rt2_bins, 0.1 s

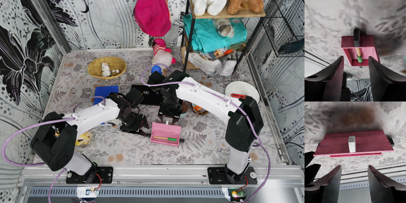R 212 -38 120, 6 -1 -100, -26 -97 0, 39. L 185 69 60, -7 -25 -96, 97 -26 0, 36. Camera -117 6 852, 50 3 -86, 1 -100 -3

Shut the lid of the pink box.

0 128 128 126 128 128 128 147 127 127 124 128 128 128 154
